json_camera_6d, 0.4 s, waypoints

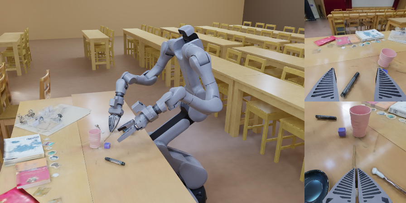R -278 195 1939, -19 94 -28, -95 -10 30, 3. L -180 182 1569, -82 56 11, -10 -34 94, 119. Base. Camera 872, 0 -94 -34
{"right": {"position": [-0.278, 0.195, 1.939], "rotation": [-0.249, -0.325, -0.912, -0.950, -0.101, 0.296], "gripper": 0.003}, "left": {"position": [-0.180, 0.182, 1.569], "rotation": [-0.563, -0.755, -0.336, -0.104, -0.339, 0.935], "gripper": 0.119}, "base": [0.000, 0.000, 0.000]}

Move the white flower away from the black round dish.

{"right": {"position": [-0.270, 0.162, 1.919], "rotation": [-0.250, -0.321, -0.914, -0.949, -0.108, 0.297], "gripper": 0.000}, "left": {"position": [-0.180, 0.182, 1.569], "rotation": [-0.563, -0.755, -0.336, -0.104, -0.338, 0.935], "gripper": 0.119}, "base": [0.000, 0.000, 0.000]}
